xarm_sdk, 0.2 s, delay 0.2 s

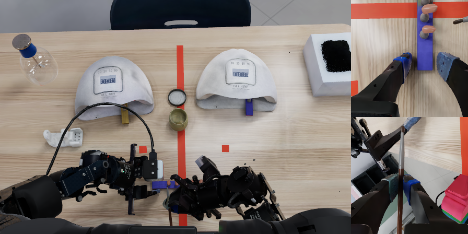R 136 30 85, -5 80 -60, -38 -57 -73, 4. L 201 59 12, -1 -62 -78, -100 1 1, 31. Camera -3 -4 867, 41 2 -91, -2 -100 -3
right.set_servo_cartesian([135.6, 30.2, 84.5, -129.5, 19.5, -11.8])
right.set_gripper_position(38)
left.set_servo_cartesian([200.5, 59.0, 11.6, 179.3, -38.3, -89.9])
left.set_gripper_position(281)

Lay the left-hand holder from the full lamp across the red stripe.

right.set_servo_cartesian([134.9, 27.1, 84.8, -130.1, 19.8, -11.9])
right.set_gripper_position(0)
left.set_gripper_position(249)
